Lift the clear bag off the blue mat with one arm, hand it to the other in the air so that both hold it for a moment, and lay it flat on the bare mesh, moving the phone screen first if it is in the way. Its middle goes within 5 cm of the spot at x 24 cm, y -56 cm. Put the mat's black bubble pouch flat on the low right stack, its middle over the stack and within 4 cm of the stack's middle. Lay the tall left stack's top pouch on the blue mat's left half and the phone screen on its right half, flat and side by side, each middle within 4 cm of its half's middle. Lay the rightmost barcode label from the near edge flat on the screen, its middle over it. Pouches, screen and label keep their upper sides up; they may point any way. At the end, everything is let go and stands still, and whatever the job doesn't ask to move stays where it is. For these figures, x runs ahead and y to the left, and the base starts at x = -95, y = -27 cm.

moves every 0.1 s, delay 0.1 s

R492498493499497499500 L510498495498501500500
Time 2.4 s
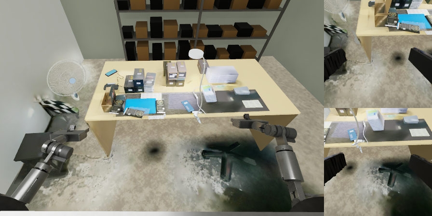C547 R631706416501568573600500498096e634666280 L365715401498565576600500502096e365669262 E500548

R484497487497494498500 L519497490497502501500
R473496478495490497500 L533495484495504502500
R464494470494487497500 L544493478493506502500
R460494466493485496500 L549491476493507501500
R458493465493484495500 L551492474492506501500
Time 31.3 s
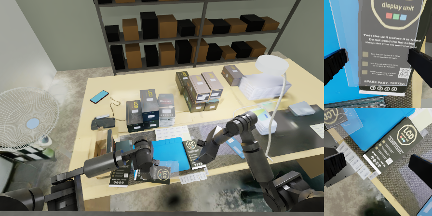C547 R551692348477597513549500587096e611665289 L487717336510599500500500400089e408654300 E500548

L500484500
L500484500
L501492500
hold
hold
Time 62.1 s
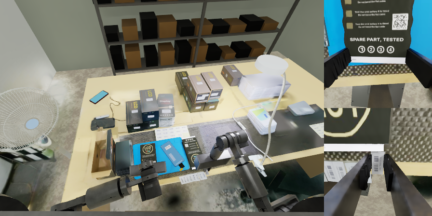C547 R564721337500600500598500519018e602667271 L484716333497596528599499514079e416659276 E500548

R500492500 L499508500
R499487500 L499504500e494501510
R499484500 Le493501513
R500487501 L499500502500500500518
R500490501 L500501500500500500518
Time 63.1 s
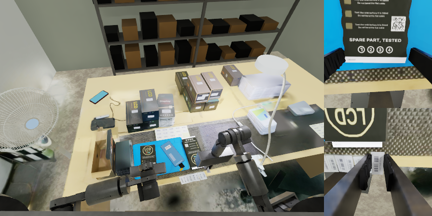C547 R564713337500600500598500519018e601666273 L484719333497596528599499514096e414659280 E500548

hold
hold
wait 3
L500488500
L500476500
R491499503501497500500 L494466493498504500500
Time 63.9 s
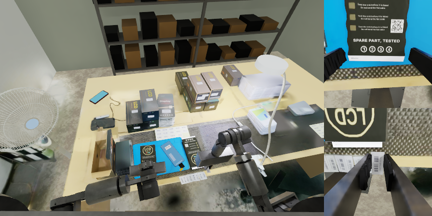C547 R564713337500600500598500519018e601666273 L484717333497596528599499514096e414659280 E500548

R483498507501495501500 L486458487495508500500
R471496513501492503500 L479460481493511500500e488503510
R460494517502489504500 L475463476492513500500e485504510
R455495519503488505500 L480474484494510500500
R453497520503487505500 L488484490496506499500
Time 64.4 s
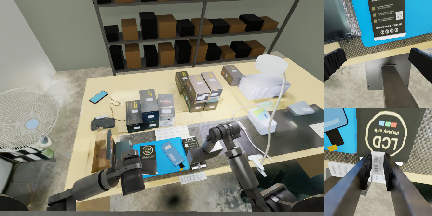C547 R549711344495600502594504534018e594664279 L474695324500599516600501496096e410659284 E500548

R452501520503486505500 L495492495498503499500
R452504520503486505500
R462506516502489504500
R471507512501492503500 Le496499508
R484510506501496501500 Le495499510
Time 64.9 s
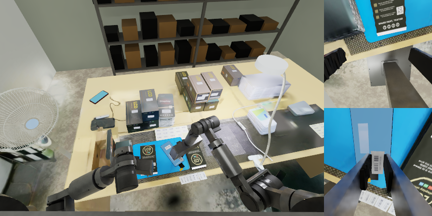C547 R525713354485599505583510555018e586658288 L472692321502599514600500492096e409660284 E500548

R495512502
R499510500
R500507499
R500504500
hold
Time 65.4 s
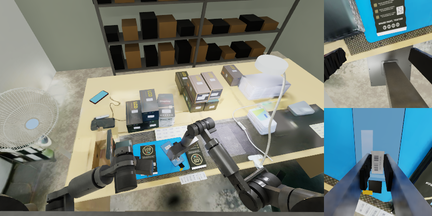C547 R522718355484599505581510557018e584657290 L472692322502599514600500492096e408659286 E500548

R500500500500500500514
R500500500500500500513
hold
hold
hold
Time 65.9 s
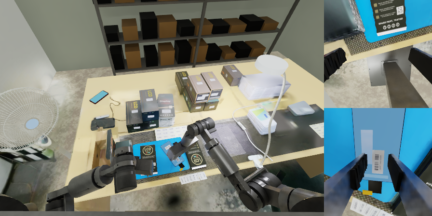C547 R522718355484599505581510557031e584658289 L472692322502599514600500492096e408659286 E500548

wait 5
R500491500
R500481500
R508477493501501500500
R517475487502502500500
R533483475505505500500
R545491465507507500500
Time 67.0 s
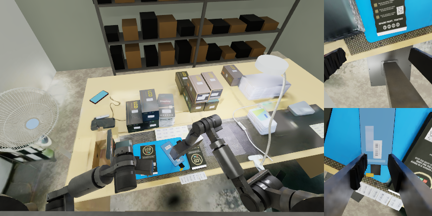C547 R529707350484598508583508555031e588660285 L472692322502599514600500492096e408659287 E500548

R549495461506507499500
R550494461506507499500
R544495466505506499500
R538496471504505499500
R526497480503503500500
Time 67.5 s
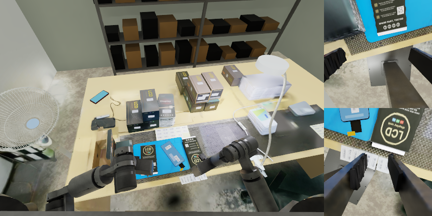C547 R553702331487597522589502545031e606668262 L472692322502599514600500492096e408659286 E500548

R517499487502502500500
R508500494
R502501499
hold
hold
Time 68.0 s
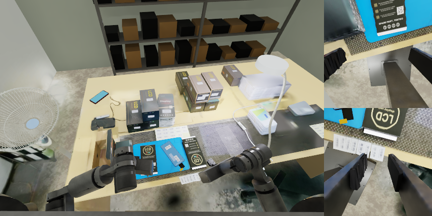C547 R560701327488596525590500543031e612669254 L472692322502599514600500492096e408659286 E500548

hold
hold
hold
hold
hold
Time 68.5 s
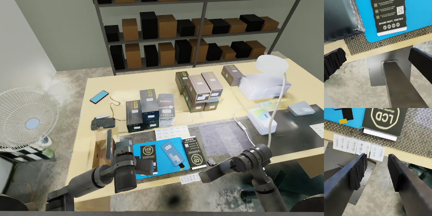C547 R560701327488596525591500543031e612669254 L472692322502599514600500492096e408659286 E500548

hold
hold
hold
hold
hold
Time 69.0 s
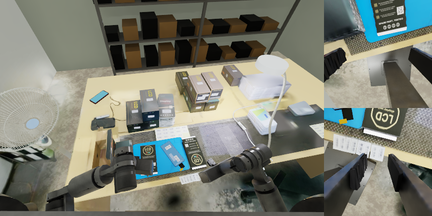C547 R560701327488596525591500543031e612669254 L472692322502599514600500492096e408659286 E500548

done
